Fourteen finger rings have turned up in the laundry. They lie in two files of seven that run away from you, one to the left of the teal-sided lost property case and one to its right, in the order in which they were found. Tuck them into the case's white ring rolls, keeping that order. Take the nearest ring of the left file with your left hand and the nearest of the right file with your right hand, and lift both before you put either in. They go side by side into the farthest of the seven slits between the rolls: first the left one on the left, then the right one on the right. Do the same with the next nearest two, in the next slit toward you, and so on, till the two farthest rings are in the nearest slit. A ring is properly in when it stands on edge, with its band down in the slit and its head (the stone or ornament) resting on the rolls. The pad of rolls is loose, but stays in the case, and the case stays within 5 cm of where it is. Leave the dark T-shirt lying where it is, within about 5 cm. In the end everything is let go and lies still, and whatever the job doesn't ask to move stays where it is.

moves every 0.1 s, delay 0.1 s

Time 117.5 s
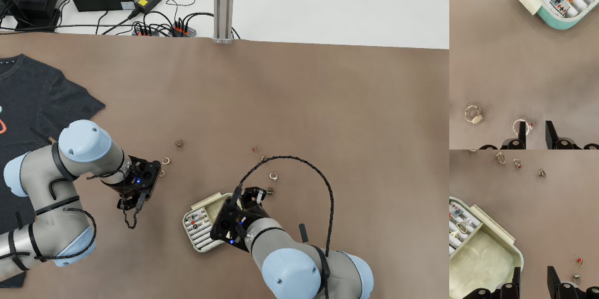C566 R512687298482578559535449579031 L451705307516599498470503405024

R518513507502477475500 L499500501514523504500
R517514507502477475500 L499501501514523505500
R517514507501477475500 L498501501514523505500
R517514507501476476500 L498501501514523506500
R517515507501476476500 L498501501514523506500
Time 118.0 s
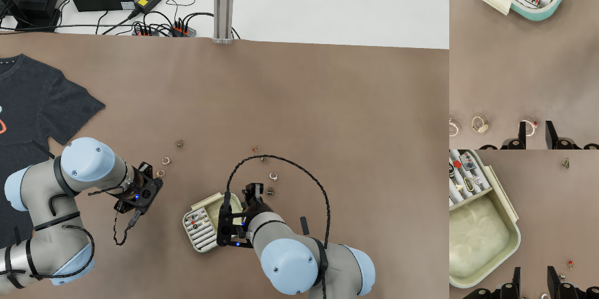C566 R517690301488581557501442582031 L451705307513599509448515416024

R517515507500476476500 L498500501513523507500
R517515508500476476500 L499500501513523507500
R516515508499476476500 L499500501513523508500
R516514508499476476500 L499500500513523509500
R516514507499476476500 L499501500513523509500
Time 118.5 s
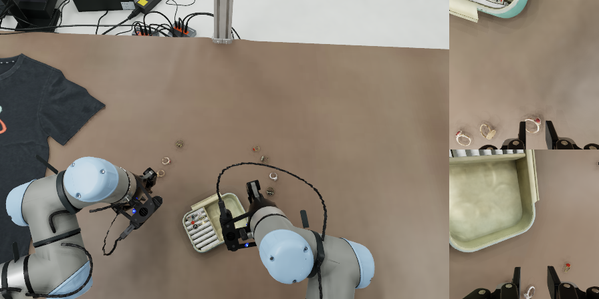C566 R522694303494583556466446577031 L451705307509597520428521433024

R517514507499476476500 L498501500513523510500
R517514507498476476500 L498501501512523510500
R517514507498476477500 L498500501512522510500
R513512505498481482500 L499500501509517508500
R512511505497482483500 L499500500509516508500
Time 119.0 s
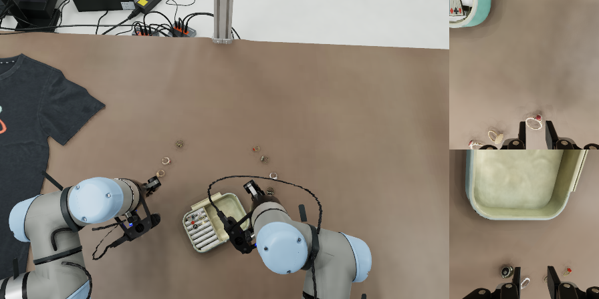C566 R527698305501584554437459565031 L451705308505595531413520455024

R511510505497483484500 L499500500508515508500
R510510504497485485500 L499500500507514508500
R510509504497485485500 L499500500507514508500
R510509504498486486500 L498500501507513508500
R510509504498486487500 L498500501506512507500
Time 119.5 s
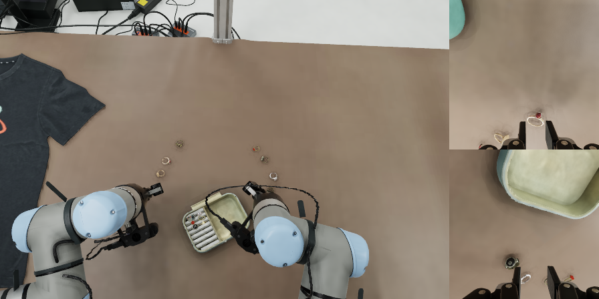C566 R530700307506585552421472555031 L451705308503592538406515470024

R509508504498488489500 L498500501506511507500
R508507504498489489500 L499500500505510506500
R507507503498490490500 L499500500505509506500
R507506503498490491500 L499500500504508505500
R506506502498491492500 L499500500504507505500
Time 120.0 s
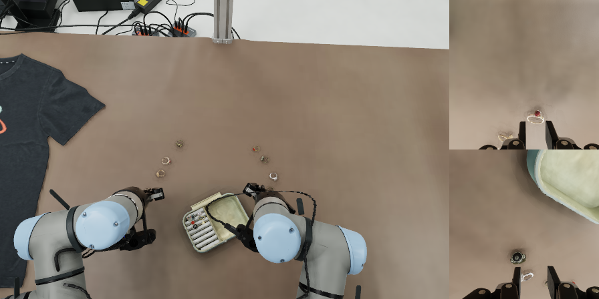C566 R532702308509585552412482545031 L451705308501590543402511481024

R506506502498492493500 L499500500504507505500
R505505502498493493500 L499500500503506504500
R504505501498494494500 L499500500503505504500
R504504501498495495500 L498500500502504503500
R504504501498495495500 L498500500502504503500
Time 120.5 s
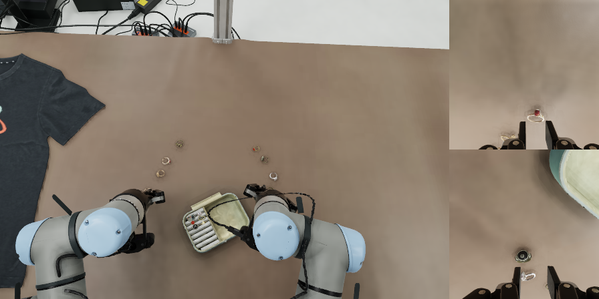C566 R533703308511585551408489538031 L451705308500589546401507487024

R504504501499495496500 L498500500502504503500
R503504501499495496500 L499500500502504503500
R503504501499495496500 L499500500502504503500
R504504501499495496500 L499500501502504503500
R504504502499495495500 L499500501502504503500
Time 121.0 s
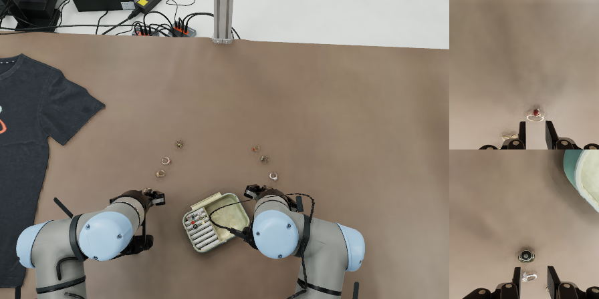C566 R534704309512585551406493533031 L451705308500588548400504492024

R504504502499496495500 L499500501502504503500
R504504502499496495500 L499501500502504503500
R504503501498496495500 L498501500502504503500
R503503501499496496500 L498501500502503503500
R502502501499497497500 L498501500502503502500
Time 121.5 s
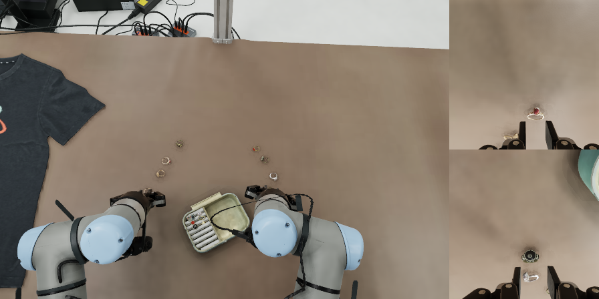C566 R535705309514585550404498529031 L451705308499587550400502496024

R501502500
R501502500
hold
hold
hold
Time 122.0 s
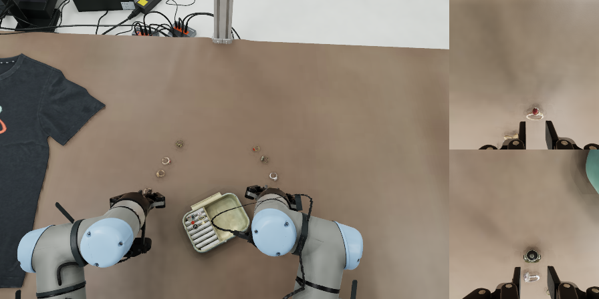C566 R536705309514585550404500527031 L451705308499586551400500498024

hold
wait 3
R500502500 L500503500499499500488
R500505500 L500505499499499500488
R500507500 L500507499499499500488
R500509500 L501508500
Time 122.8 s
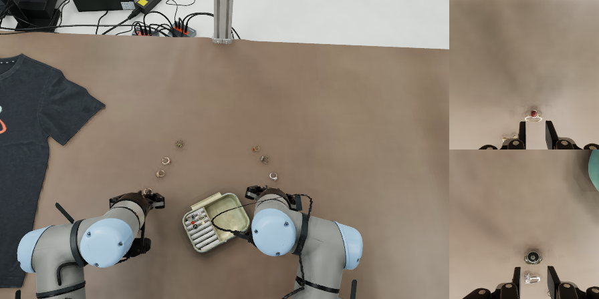C566 R536706310514585550404500527031 L450706308499586550400500497019

R499509499 L501508500500499500493
R499509499 L502508499
R499507499 L502506499
R499506499 L501505499
R499506499 L501505500
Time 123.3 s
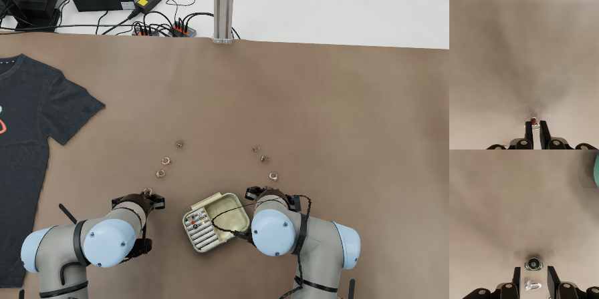C566 R536708310514585550404500528031 L450709308498586550400500496012

R499506499 L501505500
R499505499 L501504500
R499505499 L502504500
R499505499 L502504500
R499505499 L502504500
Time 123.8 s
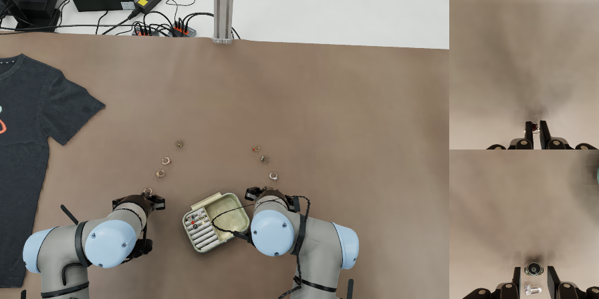C566 R536710310514585550404500528031 L450710307498586550400500496012

R499504499 L501503500
R499503499 L501502501
R499502499 L501501502
R499501499 L501500503
L501500504
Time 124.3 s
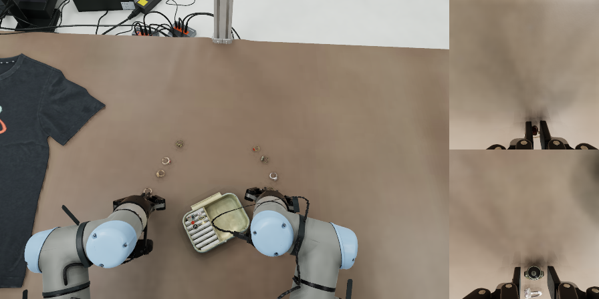C566 R536711310514585550404500527031 L450711308498586550400500496012

L501500505
L501500505
L501500504
L500499503
L500500502
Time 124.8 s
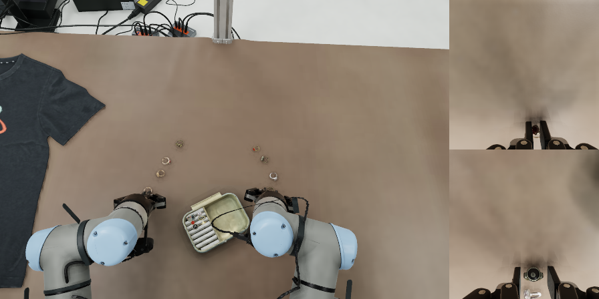C566 R536711309514585550404500527031 L450711309498586550400500496012

hold
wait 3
R501500500500501500469 L500499500500500500489
R501500500500501500469 L500500500500500500489
R501500500500501500469 L500500500500500500489
hold
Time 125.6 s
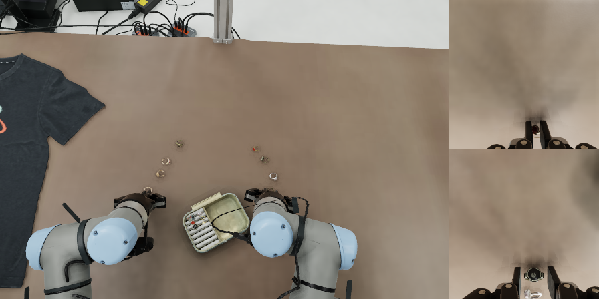C566 R536711309515585550404500528020 L450711309498586550400500496010

R500500500500500500480 L500500500500500500492
R500500500500500500482 L500500500500500500494
R499500500500500500482 L500500500500500500494
R499500500500500500482 L500500500500500500494
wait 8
R501497500 L500495500
R501493500 L500490500
R499488498501506506490 L506483496498496498494
R496482496503512511490 L512476493495493496494
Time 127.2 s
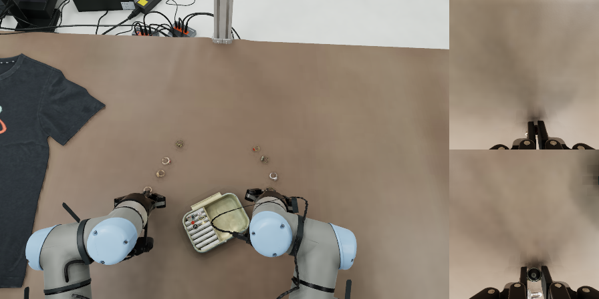C566 R536710309515585550404500528018 L450710309498587550400500496007

R493478490504517516490 L520471487493489494494
R489474486505521520490 L528467482491488492494
R485471481505523522490 L533464478489487491494
R482469477505524523490 L537463476488487491494
R483471478505523522490 L531469480488488492494
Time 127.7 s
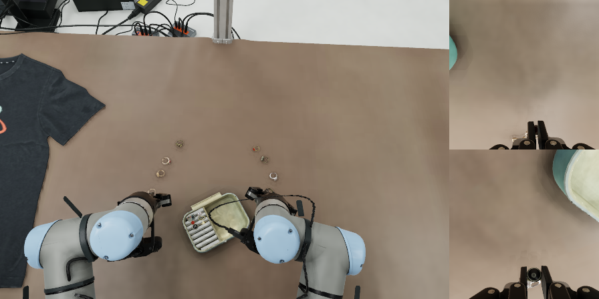C566 R533703306509585551413482546018 L457702304499591542401506485007

R484475479504522521490 L525476484488489493494
R488480483503519517490 L518483489489491494494
R490485486503519518490 L515487491489491494494
R491488489503520519490 L513490492488491493494
R492490490503522521490 L514491491486490493494
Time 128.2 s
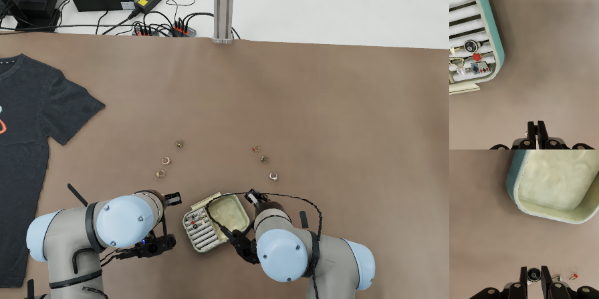C566 R529697300503585553431464562018 L463696299501595531404510473007

R492492490503523522490 L514492491485490493494
R492493490502524523490 L514493491484490493494
R492493490502524524490 L514495491484491493494
R492494490501524524490 L515496491484491493494
R492495490501524524490 L515497490483492493494
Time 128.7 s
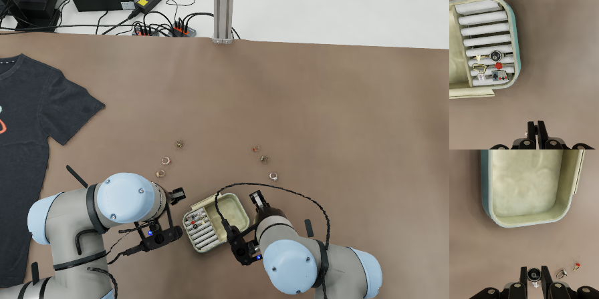C566 R526695297497583555458449575018 L467694297506599515408512462007

R492495490500524524490 L515497490483492494494
R492496490500524525490 L515498490483492494494
R492497490500524525490 L515499491482493494494
R492497490500524525490 L515500491482493494494
R492498490499524525490 L515500491482493494494
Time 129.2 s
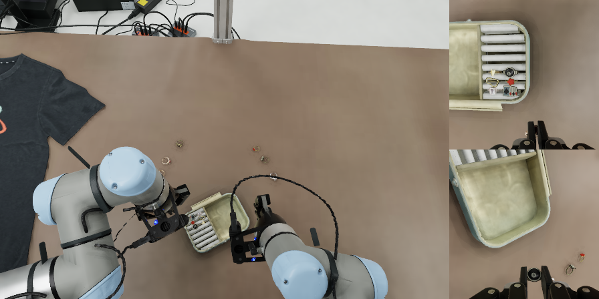C566 R524695294490582557492442581018 L471694293512599498412509453007

R492498490499523525490 L515500491482494494494
R491499490498523525490 L515500490482494495494
R492500489498523525490 L515501490482495495494
R492501489497523525490 L515501490481496495494
R493501489497523525490 L515501491481496494494
